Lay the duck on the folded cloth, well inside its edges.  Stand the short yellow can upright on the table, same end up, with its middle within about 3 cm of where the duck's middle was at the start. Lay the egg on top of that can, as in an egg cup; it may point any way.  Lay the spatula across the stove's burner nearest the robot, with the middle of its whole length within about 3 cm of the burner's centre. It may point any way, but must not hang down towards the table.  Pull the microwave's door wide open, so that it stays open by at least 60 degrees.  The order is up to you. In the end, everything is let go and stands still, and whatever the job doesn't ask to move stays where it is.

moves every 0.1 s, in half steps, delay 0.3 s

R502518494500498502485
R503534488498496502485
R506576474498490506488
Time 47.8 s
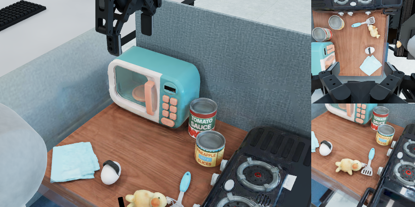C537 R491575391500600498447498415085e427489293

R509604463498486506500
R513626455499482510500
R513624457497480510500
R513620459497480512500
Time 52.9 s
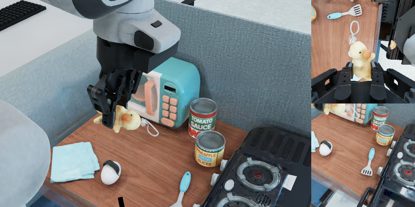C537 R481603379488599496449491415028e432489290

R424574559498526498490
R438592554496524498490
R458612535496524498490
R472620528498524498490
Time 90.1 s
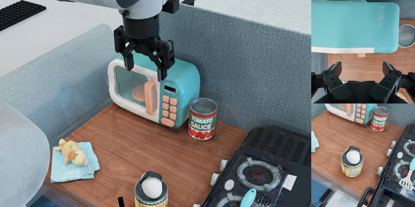C537 R495614429505600508585500447078e453483337

R503530514500500500469
R503542514500500500473
R502540506500502500482
R502528502500502498491
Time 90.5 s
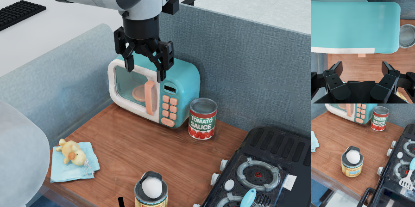C537 R495615429505600508585500448070e454484338

R502522500
R502514502
R502510502
R502504502
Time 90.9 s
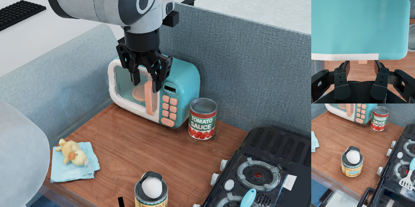C537 R495622431505600508585500447048e457486344

hold
hold
hold
hold
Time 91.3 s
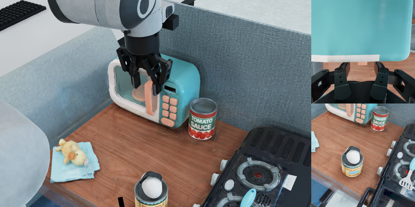C537 R495624431505600508585500447047e458486345

R500500500500500500460
R500500500500500500460
R500500500500500500460
R500500500500500500465
R500500500500500500475
R500500500500500500483
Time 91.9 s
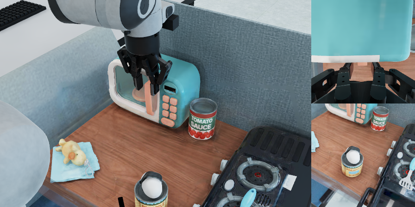C537 R495624431506600508585500447030e458486346

R500500500500500500483
R498498496500502502483
R495498490500506502490
R485498483500516502490
R478498475500522500490
R468498470500530500490
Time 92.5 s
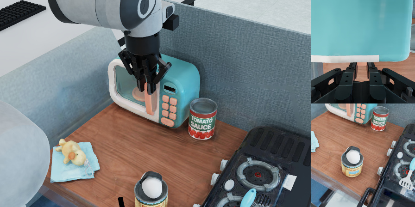C537 R495624431505600508584500446017e458486345

R462498469500538498490
R456498469500542498490
R452498473500542498490
R450498477502542500490
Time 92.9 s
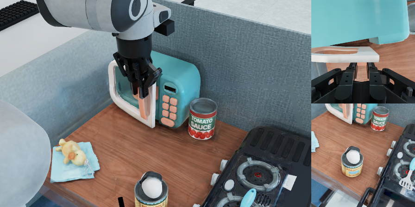C537 R490624426506600507572500431017e455485342

R448498480500544500490
R447496484500544500490
R447496488500544498490
R447498494500544498490
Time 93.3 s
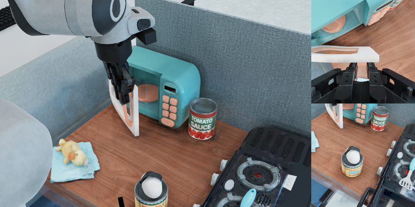C537 R480624421508600505546500411017e451483338

R446498498500544498490
R446496504500544500490
R448496508500544500490
R449496512500542500490
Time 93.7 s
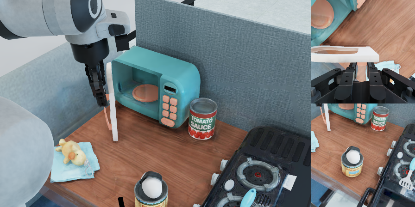C537 R470624419509600502519500402017e448483335

R449498518500542500490
R457498519500536500490
R467498518498528500490
R481496513500518500490
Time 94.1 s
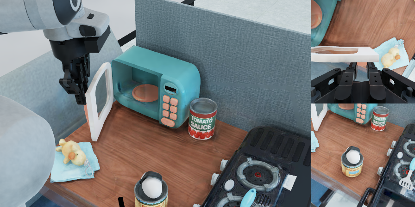C537 R458624421509600499482500402017e446483336

R487498509500512500490
R494498502
hold
hold
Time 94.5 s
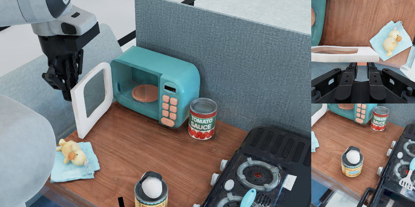C537 R452624423509600497465500406017e446484339

hold
R500498502500500500525
R500498502500500500525
R500498502500500500525
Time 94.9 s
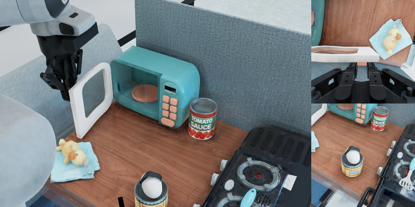C537 R451624424509600497463500407017e446484339

R500500496498500500517
R500502498500500500508
R500500500
hold
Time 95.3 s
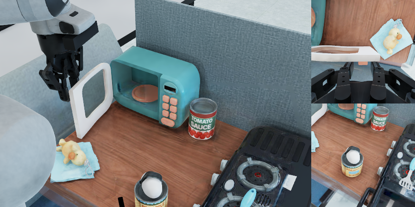C537 R451624424509600496463500407038e446484339

hold
hold
R500486498500500500540
R500474498500500500540
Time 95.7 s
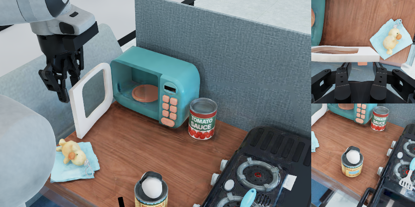C537 R451624424509600497463500407042e445483339

R500444498500500500540
R498426500500500500531
R511426491500500506522
R527438482503500512513
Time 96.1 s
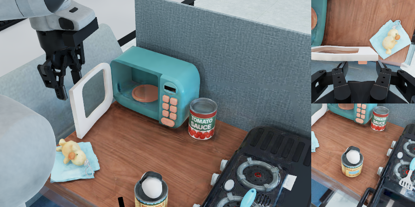C537 R452620424509600497463501407059e444483335

R539458477503500514500
R537464477503500510500
R521476484500500506500
R513484491
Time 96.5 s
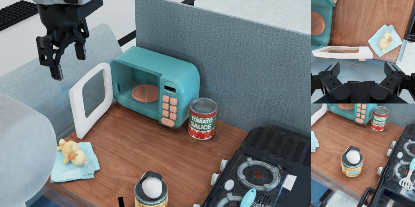C537 R454607422505600498463500407085e440482324

R504496496
hold
hold
hold
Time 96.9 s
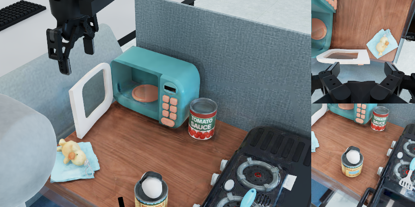C537 R460601419501600499463500407085e439482317

hold
hold
hold
hold
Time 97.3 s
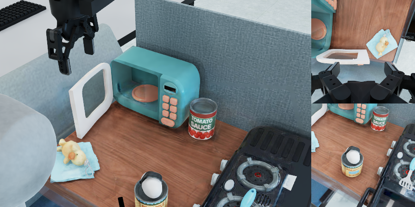C537 R460601419501600499463500407085e439482317

hold
hold
hold
hold
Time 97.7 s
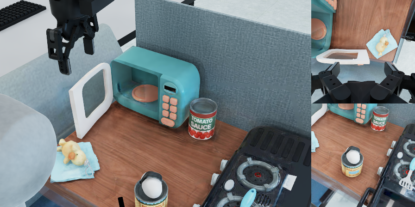C537 R460601419501600499463499407085e439482317

hold
hold
hold
hold
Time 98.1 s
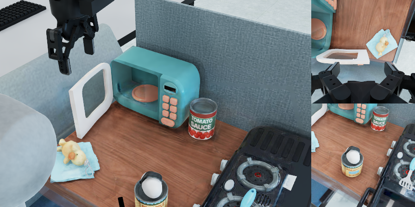C537 R460601419501600499463499407085e439482317

done
